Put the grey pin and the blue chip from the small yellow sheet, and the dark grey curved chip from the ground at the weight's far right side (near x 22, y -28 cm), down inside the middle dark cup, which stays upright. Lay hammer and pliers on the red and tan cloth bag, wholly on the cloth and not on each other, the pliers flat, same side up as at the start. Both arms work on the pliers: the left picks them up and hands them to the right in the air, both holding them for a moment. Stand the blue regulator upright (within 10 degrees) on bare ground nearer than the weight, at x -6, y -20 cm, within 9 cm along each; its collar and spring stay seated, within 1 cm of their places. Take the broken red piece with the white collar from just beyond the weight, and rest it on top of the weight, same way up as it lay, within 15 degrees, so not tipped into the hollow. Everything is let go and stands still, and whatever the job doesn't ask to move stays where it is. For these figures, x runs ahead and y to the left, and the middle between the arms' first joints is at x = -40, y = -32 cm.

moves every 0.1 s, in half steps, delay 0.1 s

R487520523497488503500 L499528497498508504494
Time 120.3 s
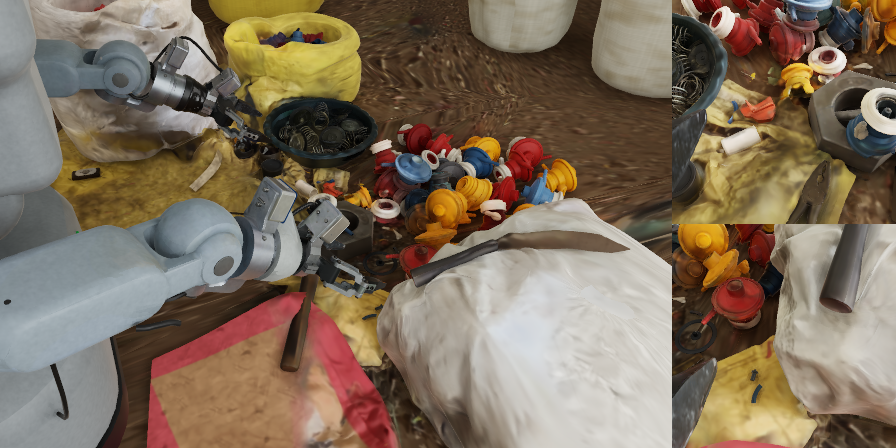C540 R512652406569557545557497418102e398595308 L467649504578557524527504404102e320596463

R475538546491476505500 L500554496499518506494
R461560570487466509489 L496586498499524511486
R452572586484458510489 L497604497498530514490
R449578591484454510485e606512509 L495616497499532517484
R449580591484454510491e612514521 L496616498500534515489
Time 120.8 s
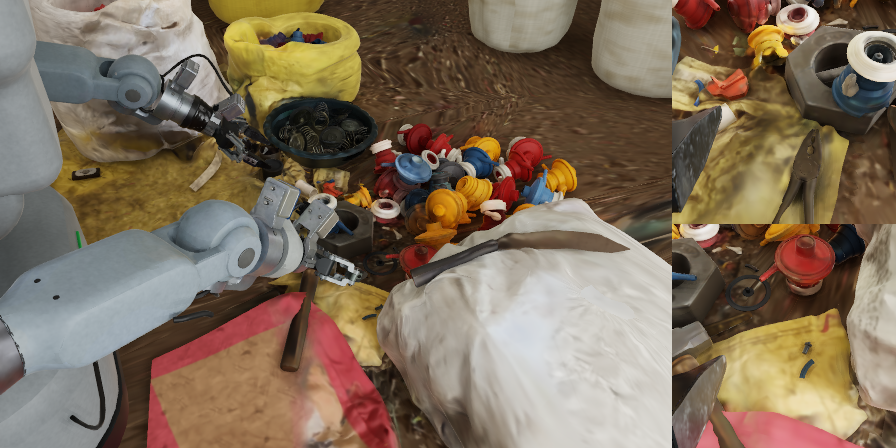C540 R502665421551566556577495436092e411597309 L467667501577564507506503400086e323595474

R451580592482454509487 L497606497499530513485
R450580594482454509491 L495596502499526513490
R456572585484458510489 L496576500499520511490
R460566576485462509493 L498560504500514509494
R473552558489470506492 L500532500500508504500
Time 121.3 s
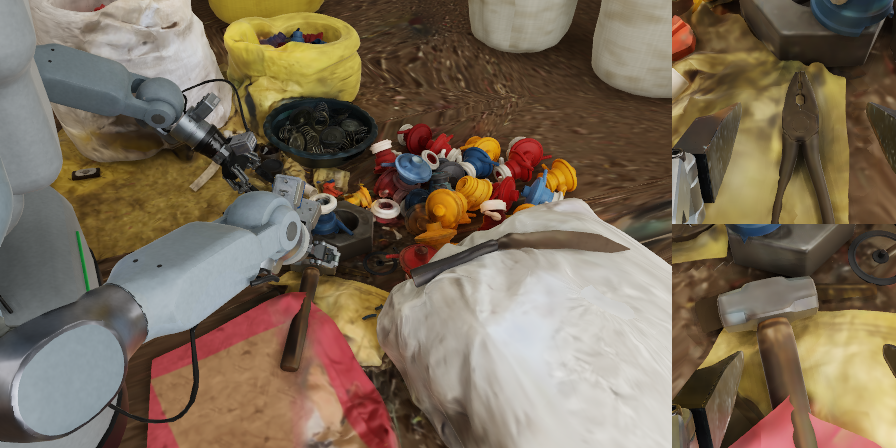C540 R488684443520577560596497473075e435601319 L467690500569571488482501402067e333596486

R477542545491476505495e559500549 L500510504
R492522523495488502500
R498506508
hold
hold
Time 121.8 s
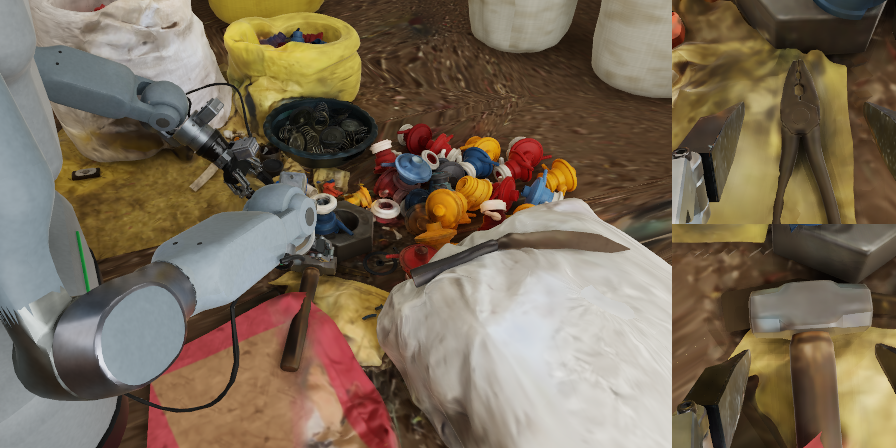C540 R485691450509581558599499486069e445602329 L467692500568572487480501402065e336597487

hold
R503526508500500500492 L505530498500498500492
R507552514500500500492 L511558496500496500492
R506558511498500499488 L507568494499494502488
R507554508498500499492 L505560498499496502492
R506542505500500500495 L503542499500498500495
R504536502 L502532501
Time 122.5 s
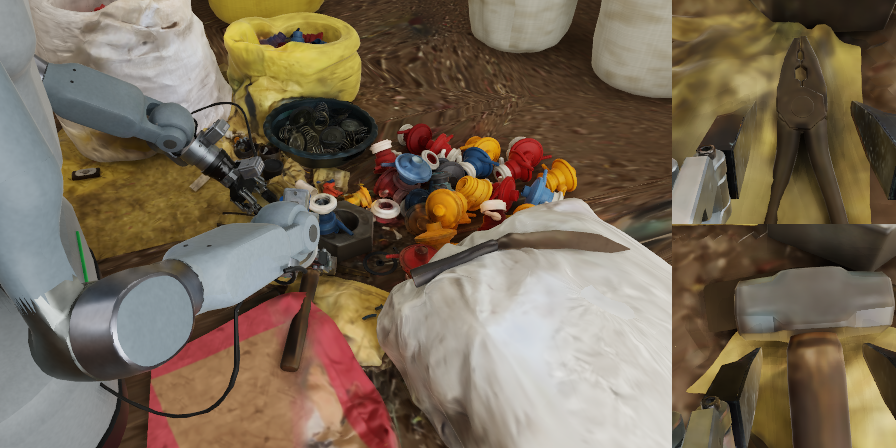C540 R485701453509581559599499486056e446604335 L469704499569572488482501402052e342601484

R503534499 L500528500
R502532501 L500526500
R503520499498500499460 L500518500499498502460
R500506500498500499460 L500508500499498502460
R501498503501500498460 L502500501500498500461
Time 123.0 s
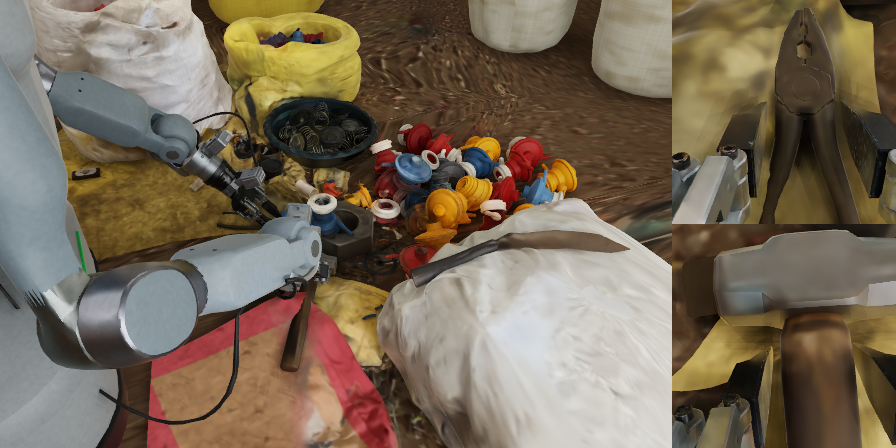C540 R486708453509581558599499486039e445605338 L469710499569572489482501402036e346603483

R499498502500500500467 L500500500500498500469
R501498503500500500467 L500500500500500500469
R501498503500500500467 L500500500500500500468
R499488502 L500490500
R499476502 L498478499
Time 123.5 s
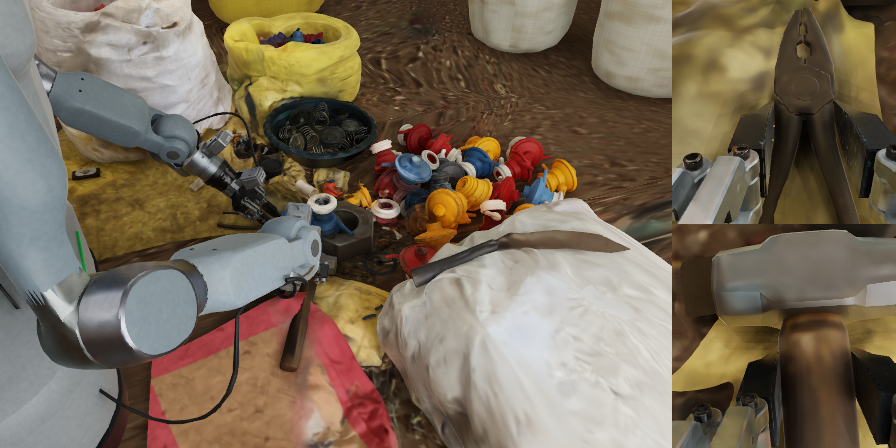C540 R486708453509581557599499486034e445605338 L469710499568572489483501402033e345603483

R501466503 L500470500
R505460509 L504466500
R505446513507500499490 L504458500
R506436511505500498490 L503448499
R504430511e514486474 L504444500
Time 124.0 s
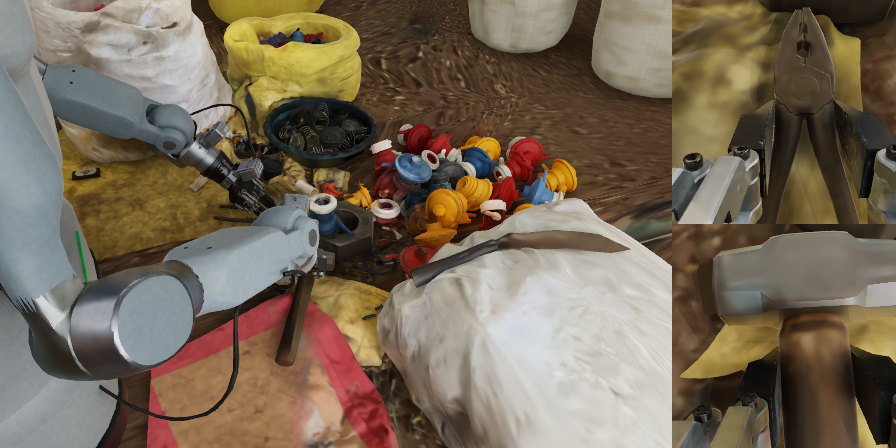C540 R485702451509582556599499486034e446604334 L468703499568573489483501401033e341601484

R505428513507500499490e518484475 L504442500
R507450514 L504464500
R509472515 L504484500
R508484512 L503494499
R508486512 L503494499
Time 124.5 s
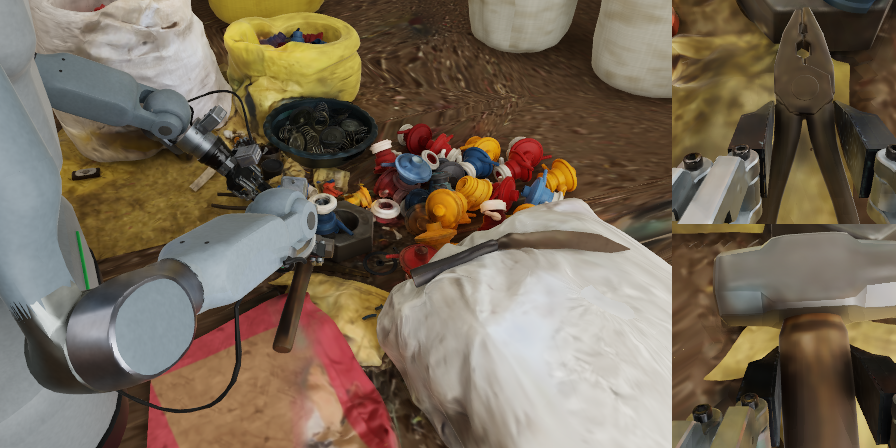C540 R485694451509582557599499486034e447602330 L468696499568572489483501402033e337599485

R507488510 L504494500
R506490507 L504496502
R502494505
R504498502
hold
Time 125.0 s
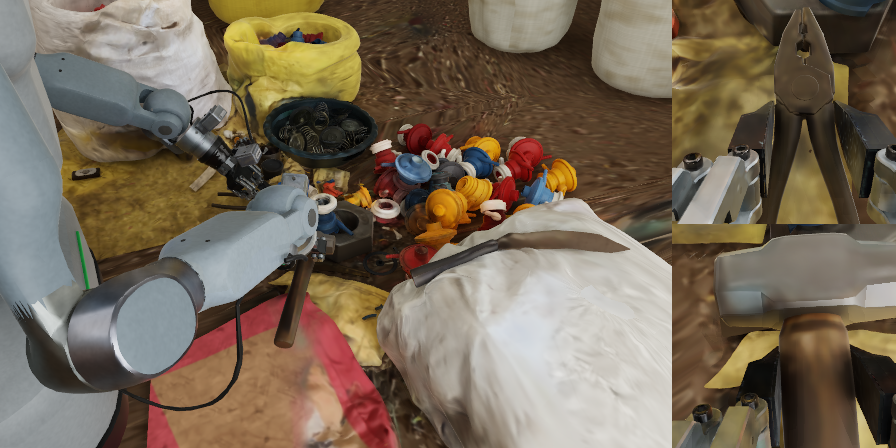C540 R485692452509581558599499486034e448601329 L468695499568572489483501402033e337599485

hold
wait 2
R488498473498494499490 L497480474
R478496448497486501490 L494460446
R460496415497480501490 L492446413498512499490
R447494401497474501490 L493442400498520499490
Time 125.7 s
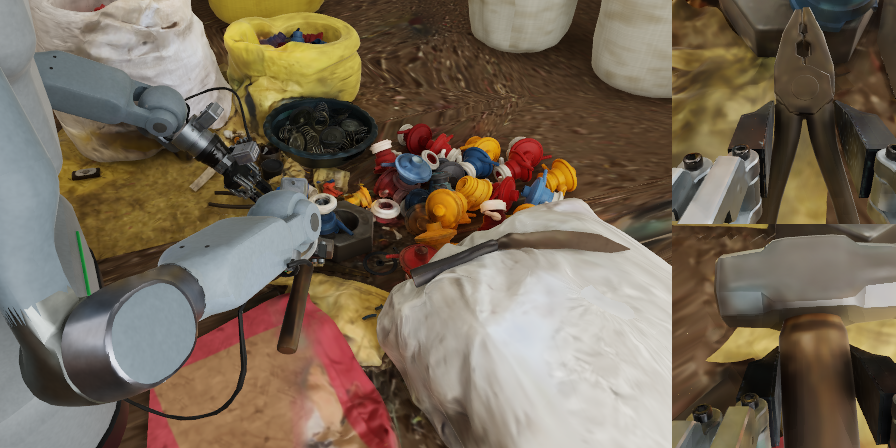C540 R484691445506581559600498492034e449598323 L468690492568572489482501402033e334598485

R441494389496472500490 L495448396500532500490
R444494388496472500490 L498456391500542500490
R442492387497472501490 L504468405500548500490
R440494386497472501490 L510474416501550498490
R444498393495474502490 L512480426501552498490
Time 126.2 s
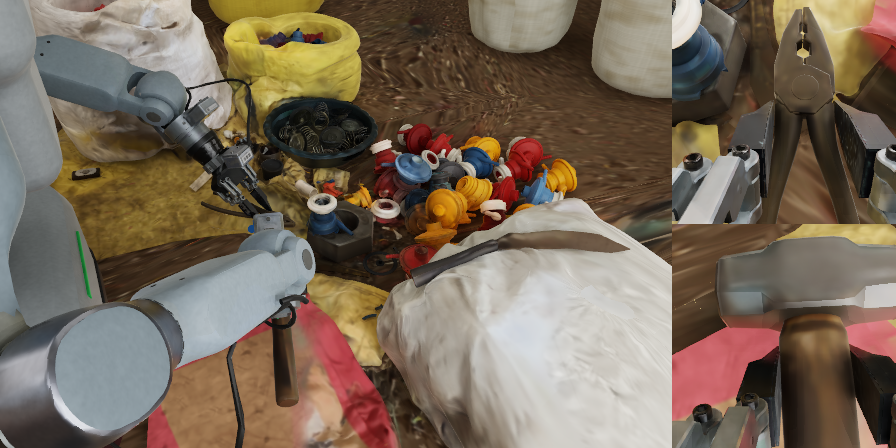C540 R473688417493582557599497516034e451583302 L468679467561572466450501413033e335594491

R447500401495476502490 L509488429500552500490
R455514420497480501490 L511490434502550501490
R462532430497484501490 L511490434502550501490
R472548456497492503490 L512488435500548500490
R486558474 L512490441500544500490
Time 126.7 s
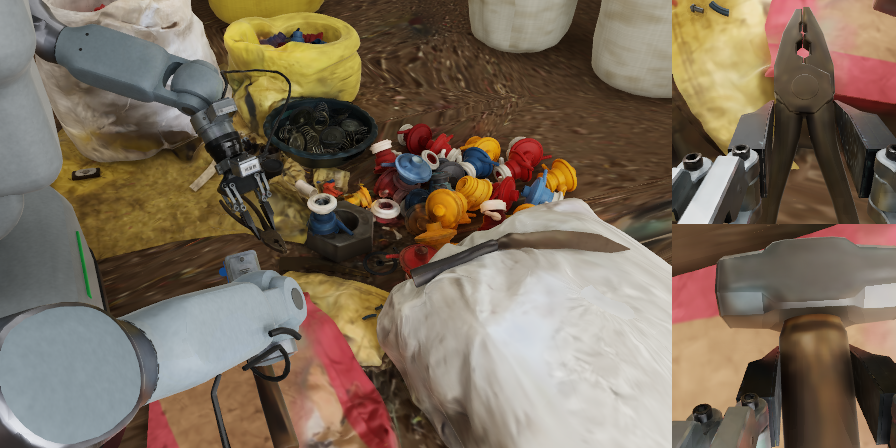C540 R464691397483583554594497534034e451573293 L470675447539572442416501445033e351594501

R491548491 L507498470500524500490
R492538494 L503502493
R496532494 L496508500
R495532496 L496504498
R494520495 L496504498
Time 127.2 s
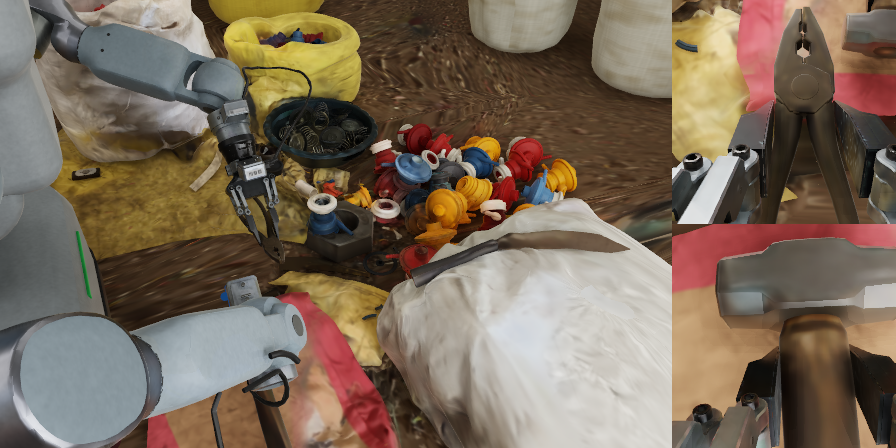C540 R463700396482583553594498534034e450577295 L472673442530571437409501458033e360595502

R494510493 L496504498
R494506495 L498504499
R494506495
R494506495
R494504495
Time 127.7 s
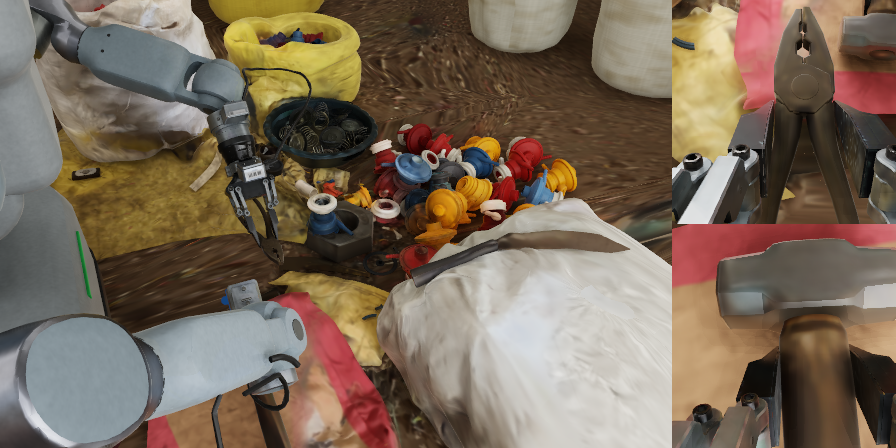C540 R463701396482583553594498534034e450578296 L472674442530572437409501458033e360595502

R495504496
R496502498
R496502498
R496502498
R496502498
R496502498
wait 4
R498502499500500500523
R498502499500500500523
R499502497500500500520
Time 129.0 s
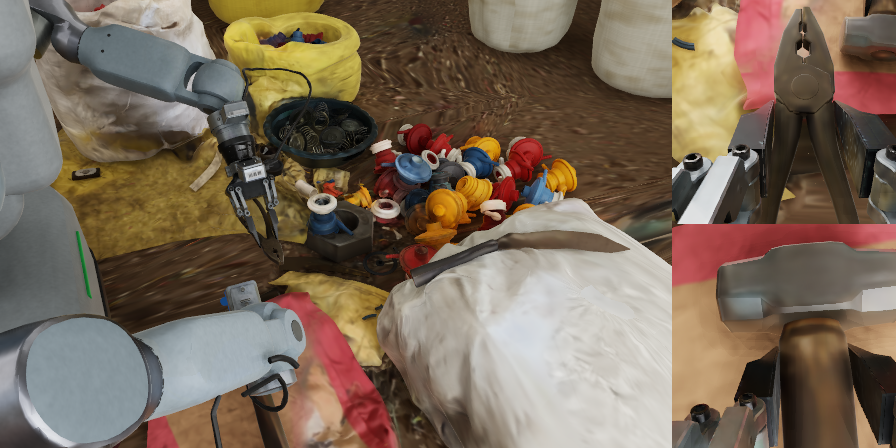C540 R462702396482583553594498534042e450578296 L472674441530572437409501458033e360595502

R503502495498500499507
R503502493
R504502495
R504502495
R503500497
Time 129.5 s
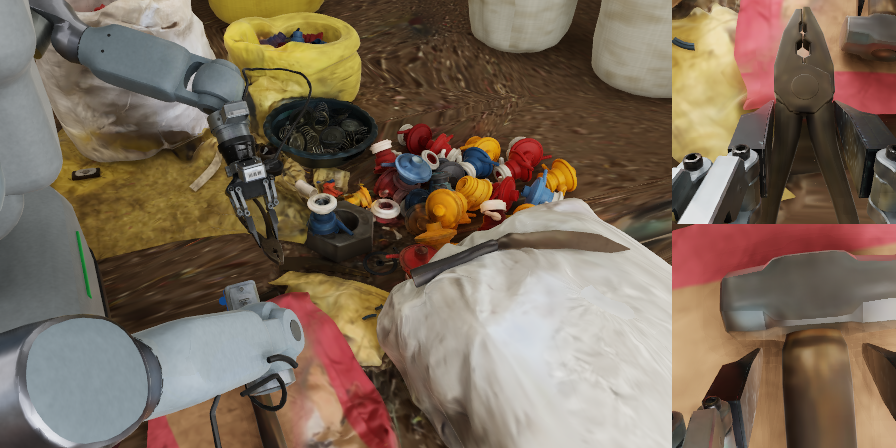C540 R462702396482583553594498534056e450577296 L472674441530572437409501458033e360595502

R506474492
R508446488
R511416494502500501500
R512398503504498502500
R523400535510496502500
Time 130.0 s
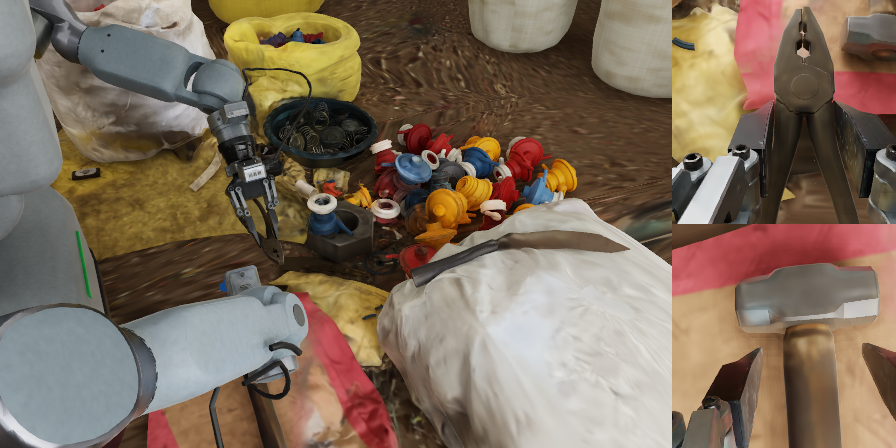C540 R464690393481583552594499534056e452571292 L472674441530572437409501458033e360595502

R533406566515494505500
R544426591518492504500
R547446603520490505500
R541460598518492504500
R541466583514496502500
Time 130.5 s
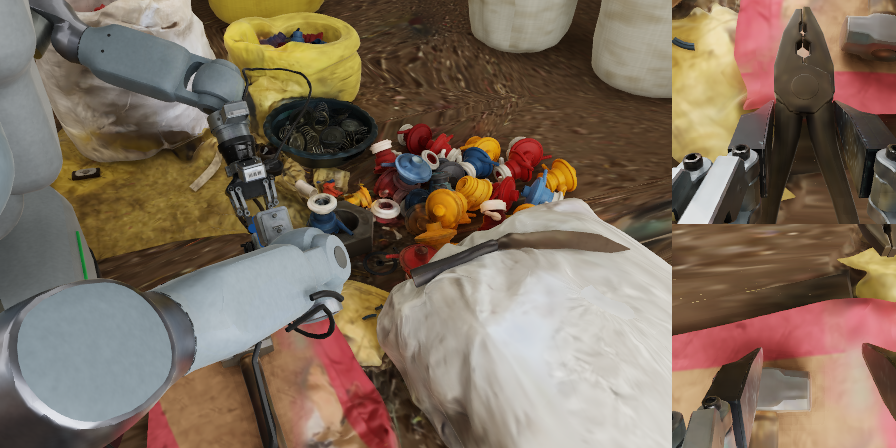C540 R470672410473575560591500541056e457572295 L472674441530572437409501458033e360595502

R532472565512496503500
R526478554510496502500
R517488530506498501500
R509492513
R505496504
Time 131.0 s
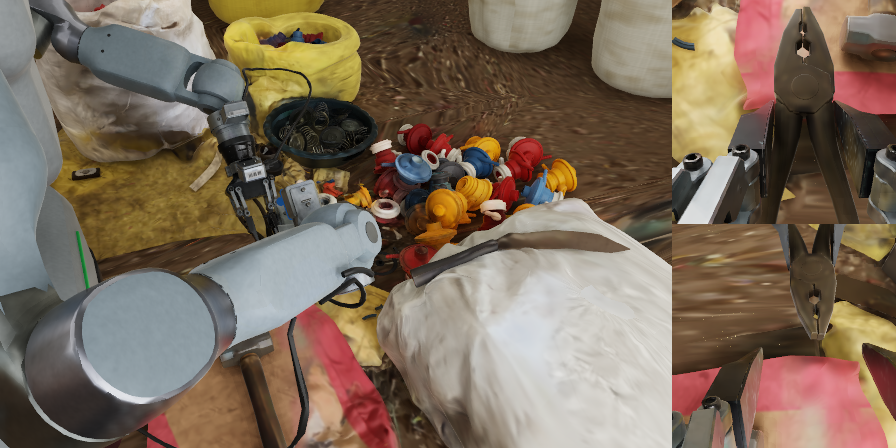C540 R476667423469570565590498544056e461578303 L472674441530572437409501458033e360595502

R504496506
R502496505
R502496505
R503496503
R501498503
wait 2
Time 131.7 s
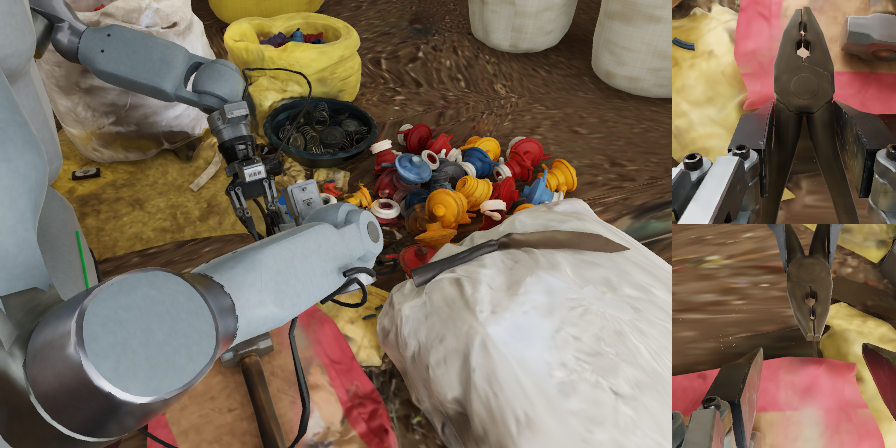C540 R476667423469569565590498544056e461578304 L472674441530572437409501458033e360595502

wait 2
R493508519500502500500
R484516539500504500500
R478520543499504502493
R480520535499502502493
R486520525498502499494
R489518519
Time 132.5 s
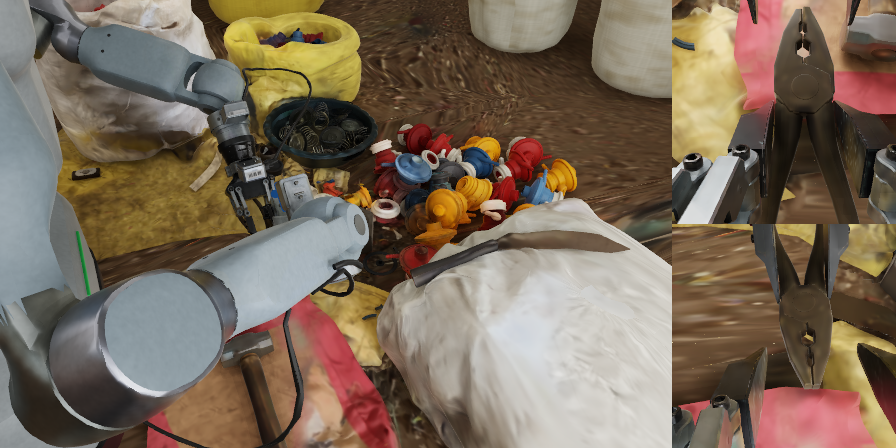C540 R473670432471569566591498542050e460583309 L472674441530572437409501458033e360595502

R491518516
R491520514
R495514506499500502460
R498506499499500502460
R499502497498500499463
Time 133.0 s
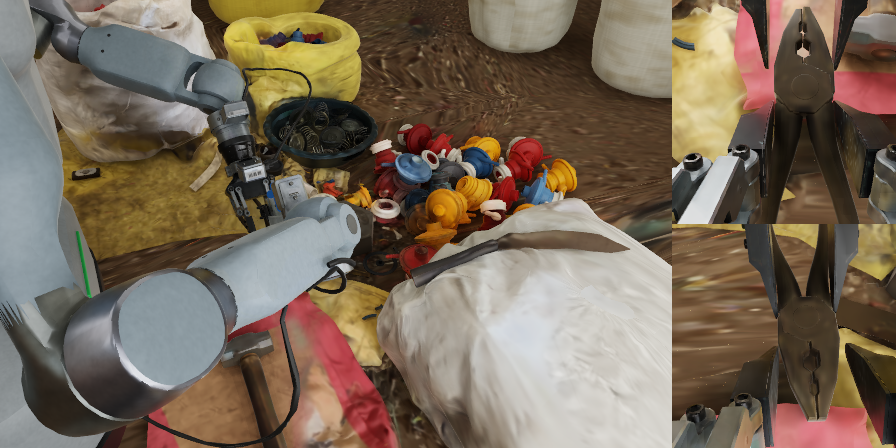C540 R471673436471569566591499541035e460586312 L472674442530572437409501458033e360595502

R501502498498500499468
R501502498500500500468
R501502498500500500468
hold
hold
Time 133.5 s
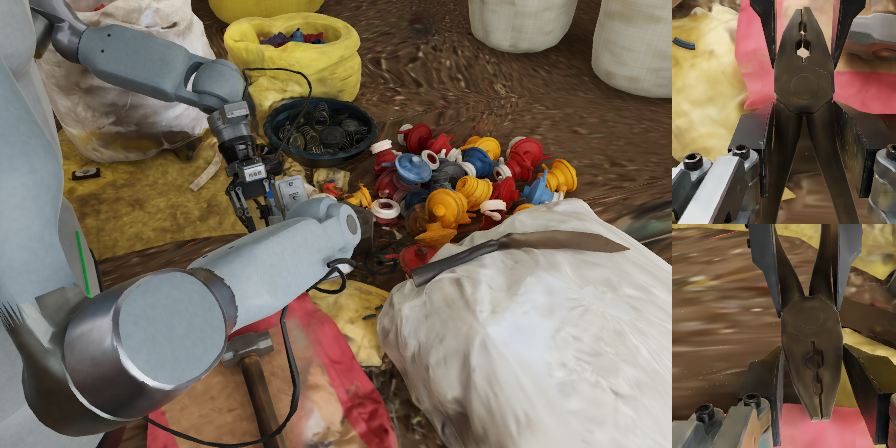C540 R471674436471569566591499541033e460586312 L472674442530572437409501458033e360595502

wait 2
L498500499500500500524
L498498499500500500524
L500500500500500500521
R498494504 L499504502502500501507
R498496504 L498504504
R498496504
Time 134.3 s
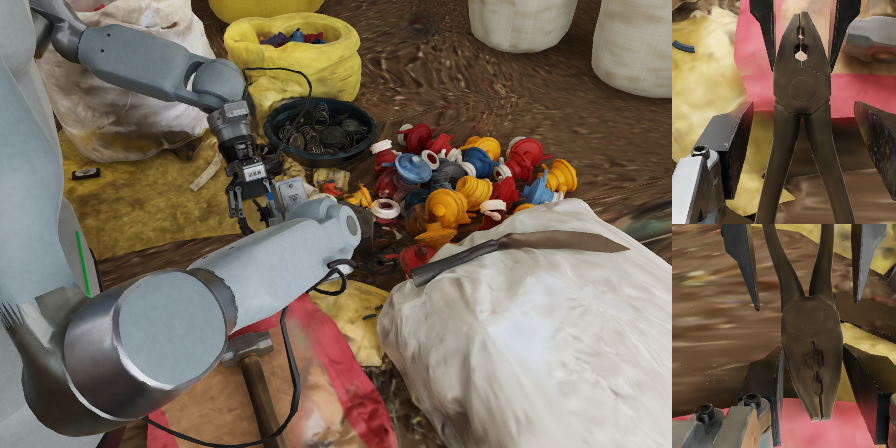C540 R471674435471570566591499541033e460585312 L472673441530572437409501459056e360595503

R501496503
hold
L493478521
L483454541500498500500
R491500472 L487458580497484497509
R483504441 L490476603494474493508
R470512402 L492504622494464495517
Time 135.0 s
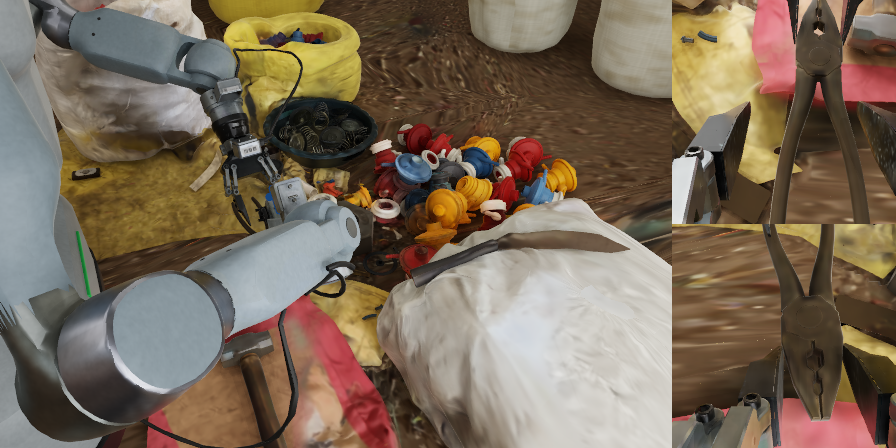C540 R471673432471569567591498541033e459583309 L470666453535570438412502452061e354591506

R462512388 L499518627494460495513
R458516377 L507532624492456494523
R458518377 L517538620492454494516
R457522374497502501490 L535550587492456494510
R457528374496504500490 L552556559492456494500
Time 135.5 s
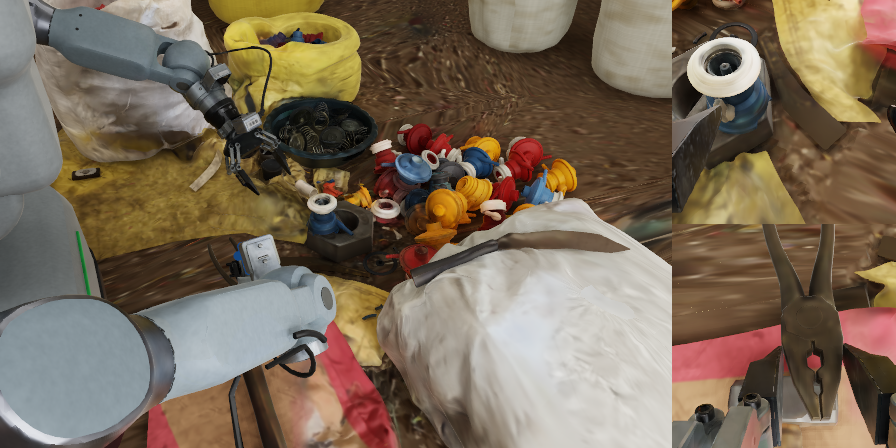C540 R463676404472569567591498541033e453569291 L473671484561563452436503423089e343589505

R457536374496504500490 L552550522492466494500
R456540376496504500490 L543542507495476496500
R455548373493506501490 L523524502496488498500
R455550373493506501490 L508506502
R459550389493504501490 L500500504
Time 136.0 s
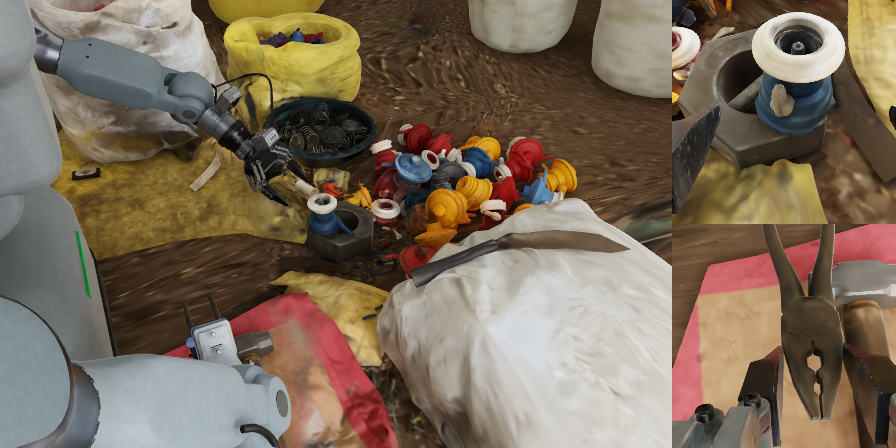C540 R454684375476570567593497537033e448557282 L483681489572559464454501411090e347597495

R464550402493504501490
R477554436
R483562457
R489552482
R494540489e481536509
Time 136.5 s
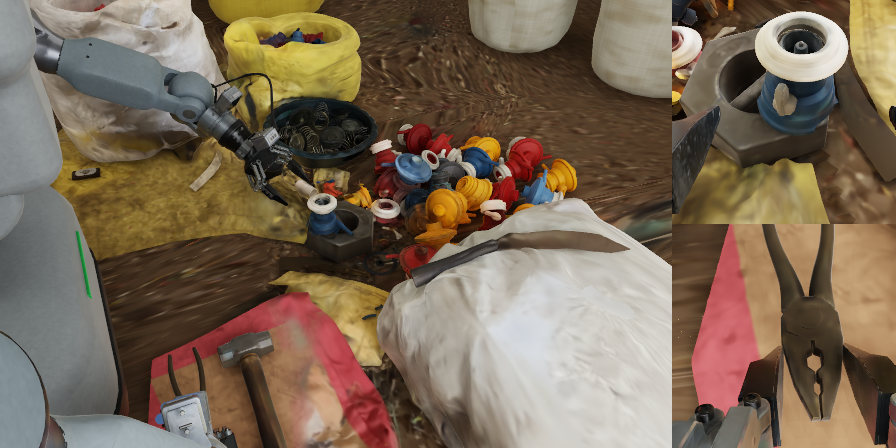C540 R449697358477572566594498534033e445559282 L483681489572559464454501411090e347597495

R499532493e482532509
R498532495
R495522491
R498508495
R497502497
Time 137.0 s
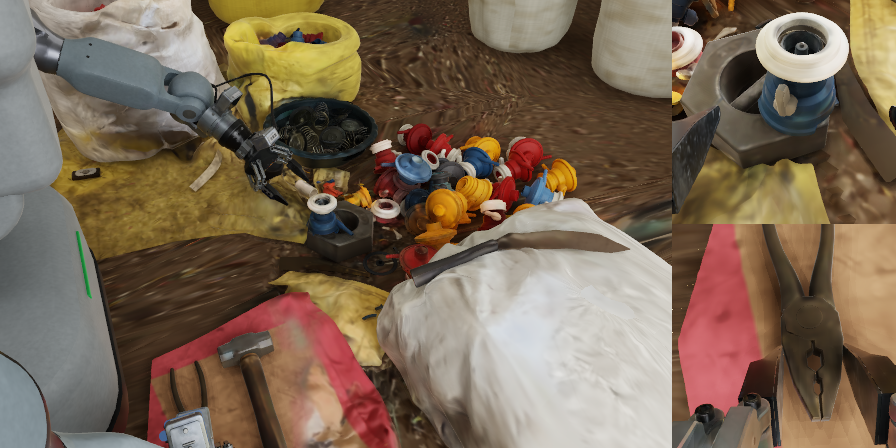C540 R449703358478572566594498534033e442565284 L483681489573559464455501411090e347597495

R497502497
R497502497
R497502497
R496502498
R496502498
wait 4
R500500500500502500522 L518520491500500500495
R500500500500502500522 L535540481500500500495
R498500499500500500520 L542542475500500500492
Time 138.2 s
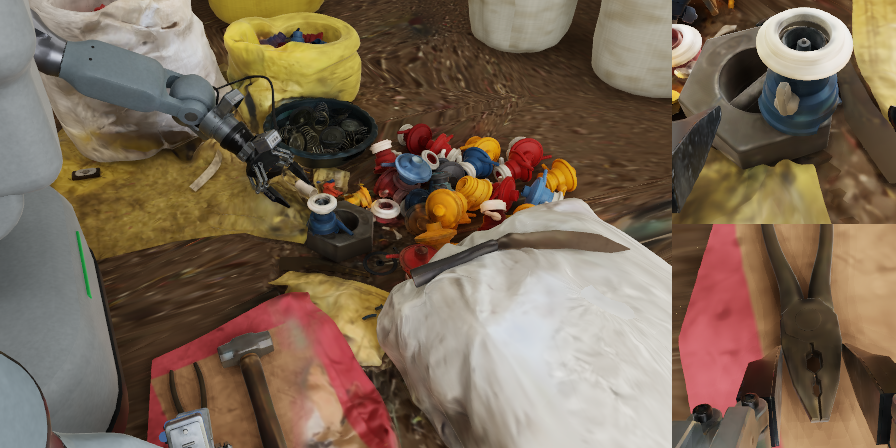C540 R449703358478572566594498534041e442565284 L485683488573559464455501411087e349598494

R497502497499500502507 L539540483502500501494
R502476490 L534532489
R507450485 L530524487
R512430479 L528522491
R509418480 L527520488
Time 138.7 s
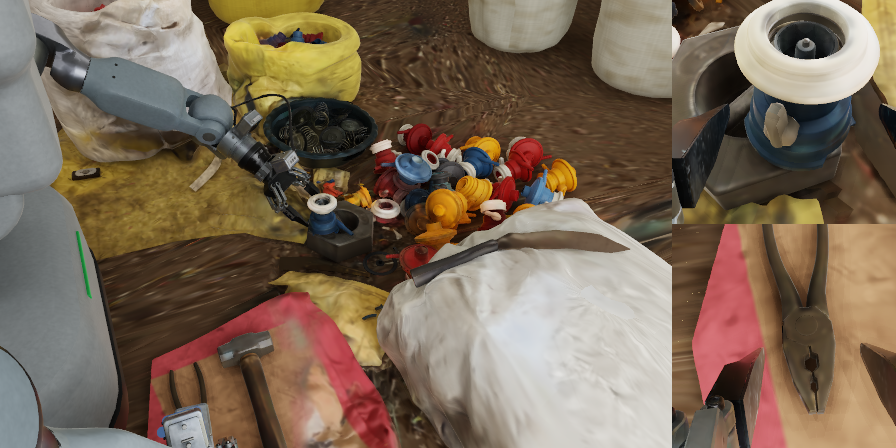C540 R449697356477572566594499534054e444558281 L493692484572559464455501411081e360602490

R508418482 L519512493
R507422481 L508502497
R504436486
R503448488
R500472496 L504498500501500498460
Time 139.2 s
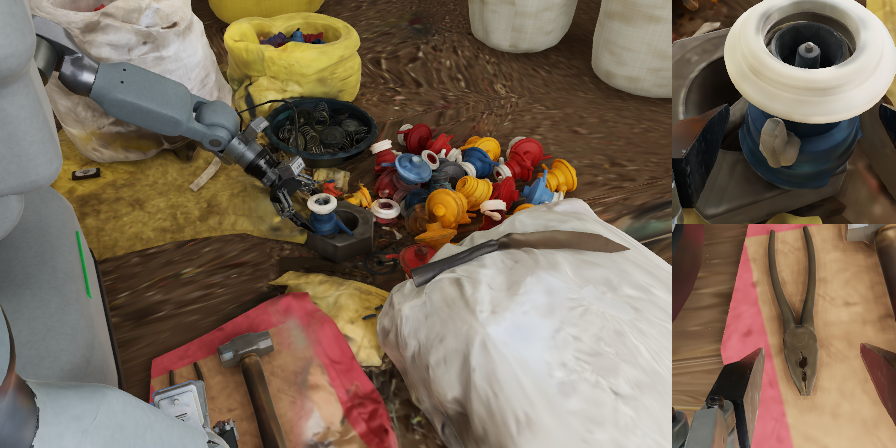C540 R452678351477572565594499534054e449540277 L495694483572559464455501411081e363603489

R499492497 L504498500501500498460
L503500499500502500460
L501500498500502500460
L500502500500500500460
L500502500500500500460
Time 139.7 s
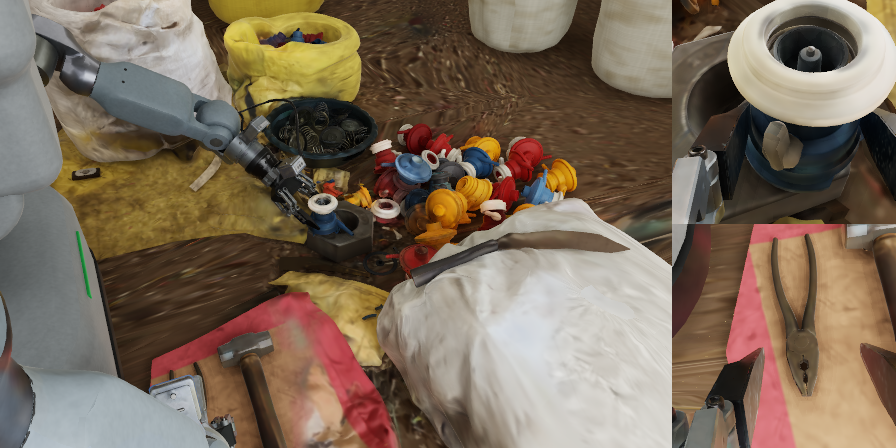C540 R452676351477572565594499534054e450537277 L496694483573559464454502411057e363603489

L496490498
L495480497
L495464497
L499452497
L501464498
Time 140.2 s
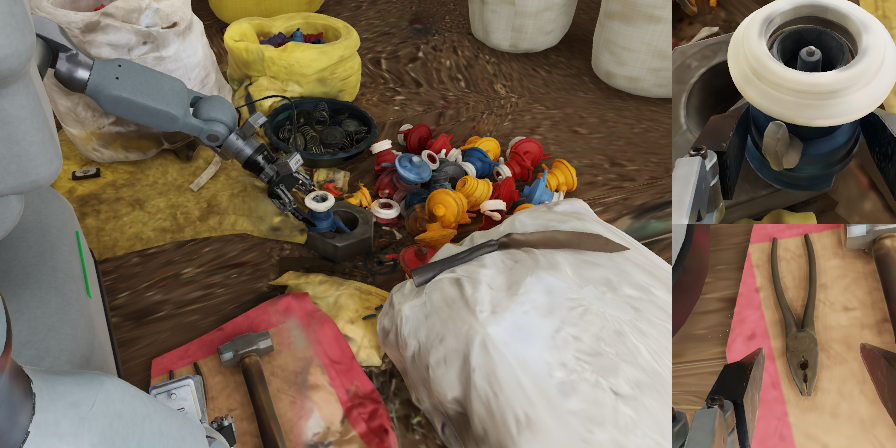C540 R452676351477572565594499534054e450536277 L494690482572560464454501411057e361603490

L503482497
L502494501
L504494502
L504494502
L502494501
L502494501
hold
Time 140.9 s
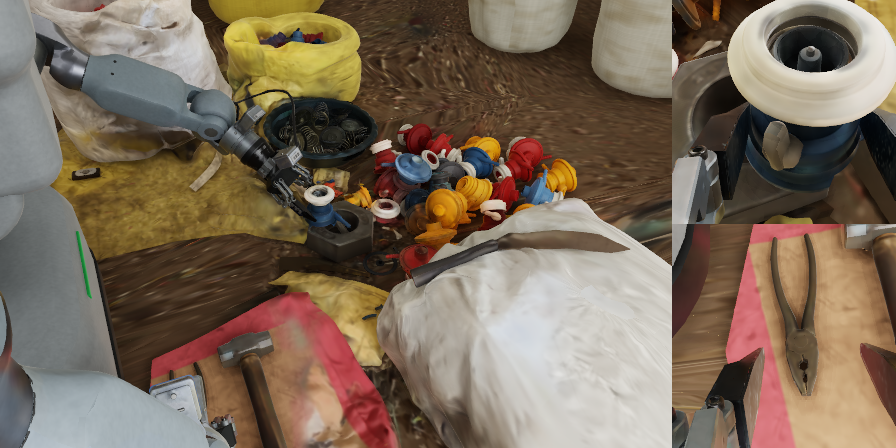C540 R452676351477572565594499534054e450536277 L494687482572559464454502411057e358602491

hold
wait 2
L473502492
L444504483
L418508473
L409506467
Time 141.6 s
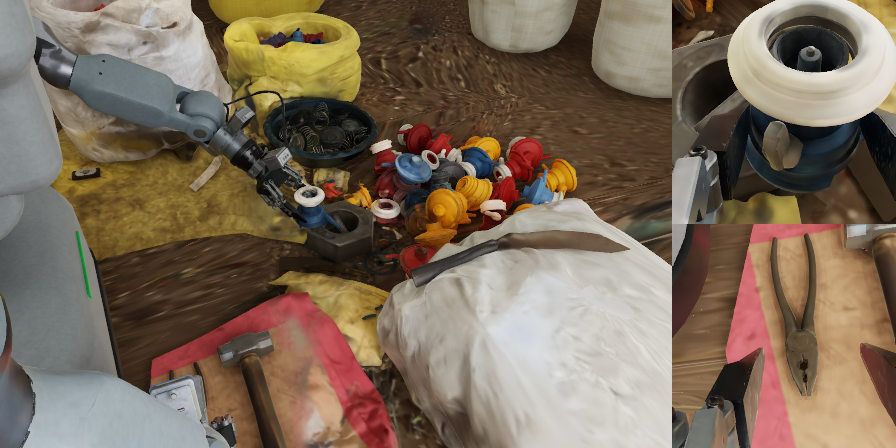C540 R452676351477572565594499534054e450536277 L487688480572559464454502411057e352601490

L408504466
L406504465
L409506467
L413508469
L430522474
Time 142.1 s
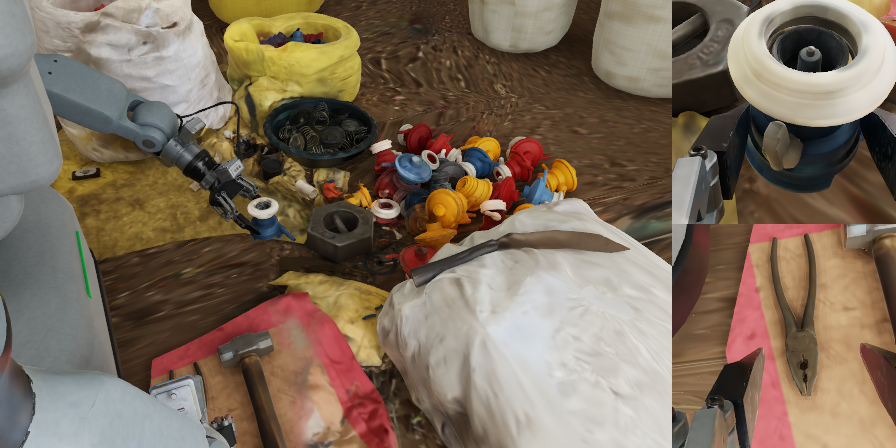C540 R452676351477572565594499534054e450536277 L464689473573559464454502411057e334595489

L445534481
L467546489
L482556492
L497546497
L502532501
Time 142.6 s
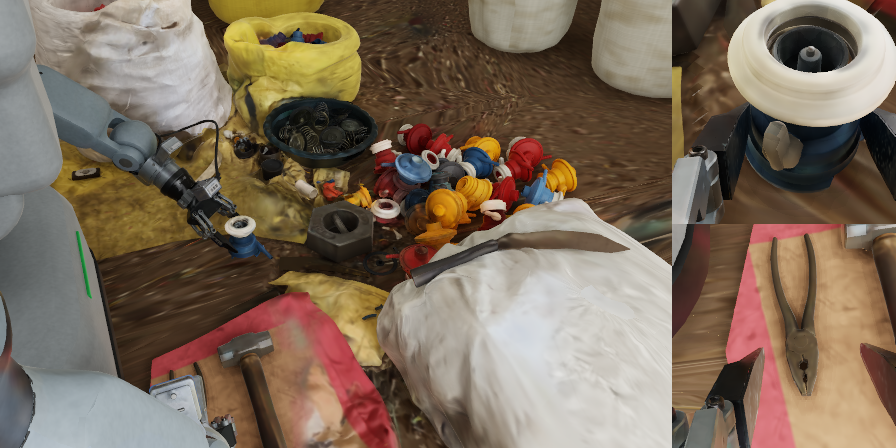C540 R452676351477572565594499534054e450536277 L454699469573559464454501411057e330595485

L502524501
L501522498
L501520498
L502520496
L502514496
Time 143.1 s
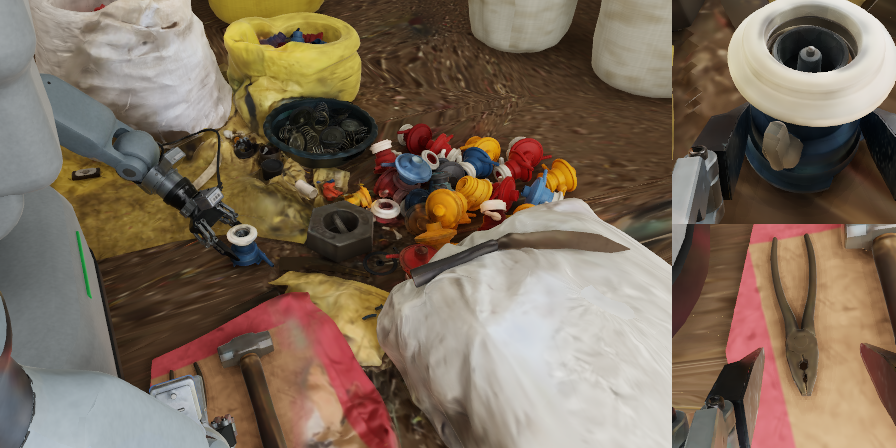C540 R452676351477572565594499534054e450536277 L454704470573559464455502411057e333597484

L502506496
hold
hold
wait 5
L498500499500500500530
L498500499500500500530
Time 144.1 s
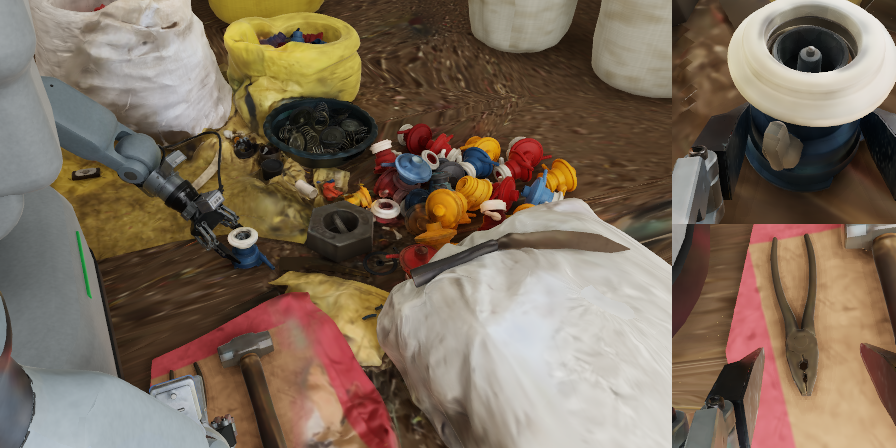C540 R452676351477572565594499534054e450536277 L455705470573559464454502411058e334598484

L498500499500500500526
L498500499500500500509
hold
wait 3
L499470502
L499440502
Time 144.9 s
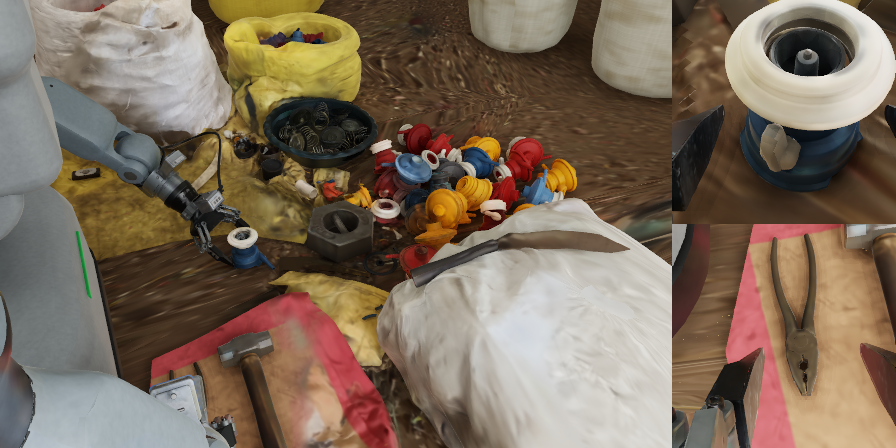C540 R452676351477572565594499534054e450536277 L454705469572559464454502411086e334597484

L515406505502500501500
L528388502
L573404503506500501486
L606440505510500507486
L633456508512500508477
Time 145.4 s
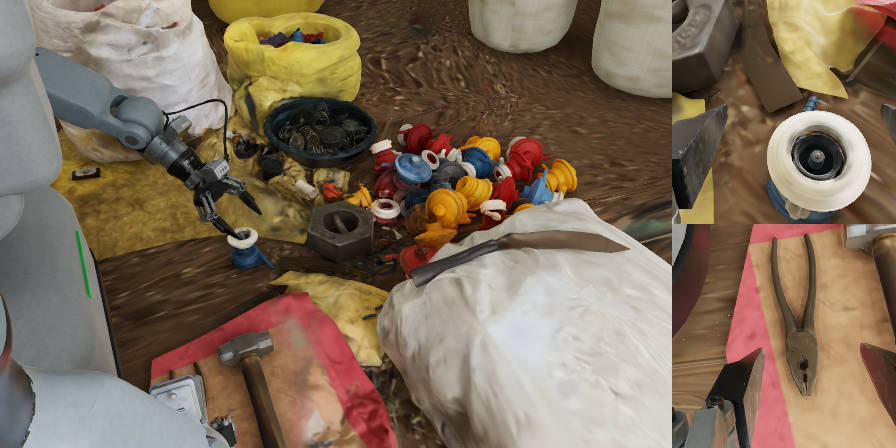C540 R452676351477572565594499534054e450536277 L462686470569564466454502411078e330593489

L636468510515500507485
L635482509515502507477
L632496510516502509484
L631510517518502513488
L630516514520504514495
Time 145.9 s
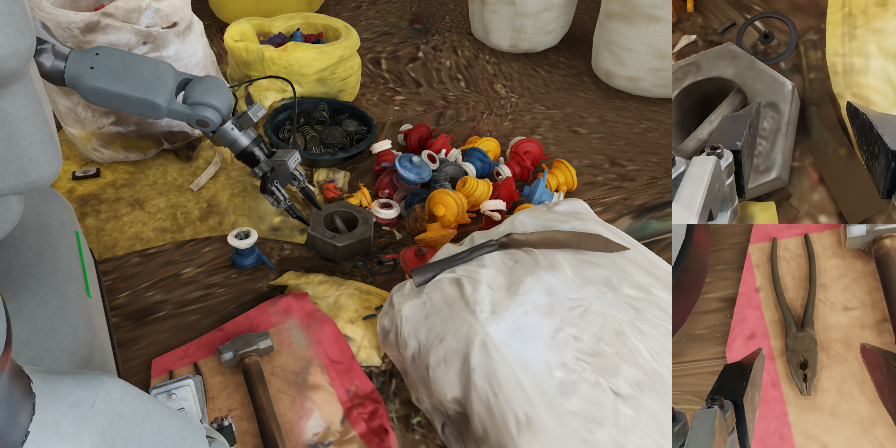C540 R452676351477572565594499534054e450536277 L494682472563574475453510412047e357602489

L626530514522504515500
L621538514522504515500
L603544515520504514500
L592544520521502512500
L569538518517502510500
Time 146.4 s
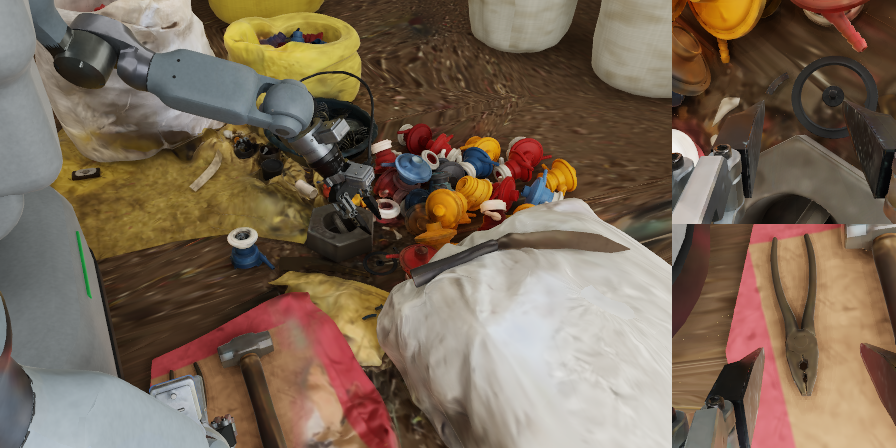C540 R452676351477572565594499534054e450536277 L524690474553584487448521417043e393601485

L553528514513502510500
L526518516508500506500
L508504510
L498504508
L500502504
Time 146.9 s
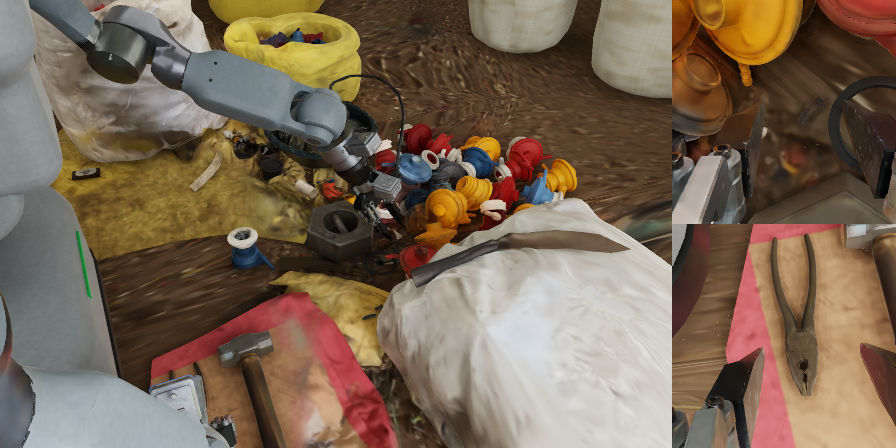C540 R452676351477572565594499534054e450536277 L533695475549587493445524420043e409597480

L500500504
L503498503
hold
hold
hold
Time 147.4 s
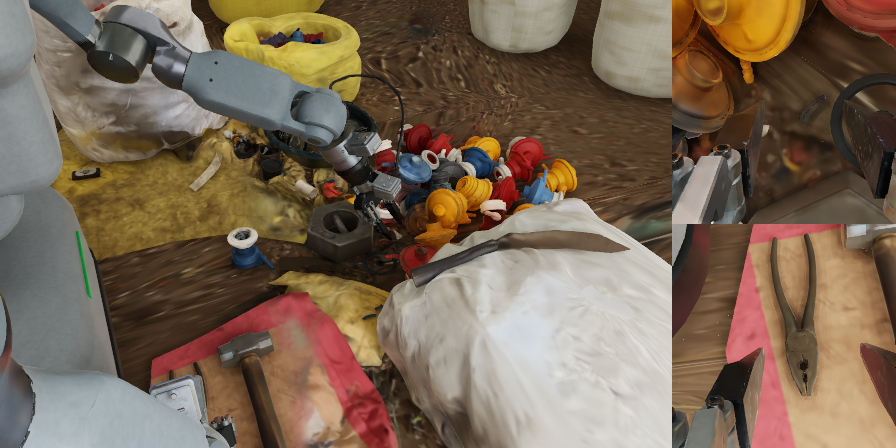C540 R452676351477572565594499534054e450536277 L533695476549587493446524420043e410597480

hold
L503522503500502500491
L505544504503504499491
L498550508504504502489
L496546509503504503494
L499532511
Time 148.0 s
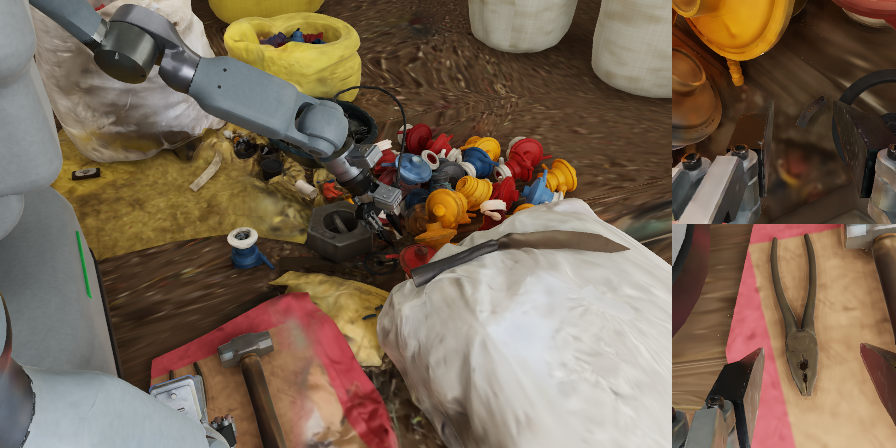C540 R452676351477572565594499534054e450536277 L534702476549587493443526422032e414595477

L498524508
L497522505
L498522504
L497516503e516488499
L496512505e512490503
